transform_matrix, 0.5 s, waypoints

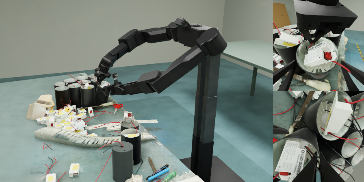R 522 -353 166, 35 -20 -92, 67 -63 39, 5. L 475 -300 141, 47 -87 -16, -88 -47 -2, 99. Camera 965 1698 866, -31 -89 -34, -94 33 0
right matrix: 0.659 0.668 0.345 0.522 0.747 -0.635 -0.198 -0.353 0.087 0.388 -0.917 0.166; gripper: 0.005
left matrix: 0.062 -0.883 0.465 0.475 -0.153 -0.469 -0.870 -0.300 0.986 -0.017 -0.164 0.141; gripper: 0.099

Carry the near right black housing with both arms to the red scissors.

right matrix: 0.651 0.668 0.361 0.519 0.755 -0.622 -0.209 -0.348 0.085 0.408 -0.909 0.169; gripper: 0.000
left matrix: 0.062 -0.883 0.465 0.474 -0.152 -0.469 -0.870 -0.300 0.986 -0.017 -0.164 0.140; gripper: 0.100
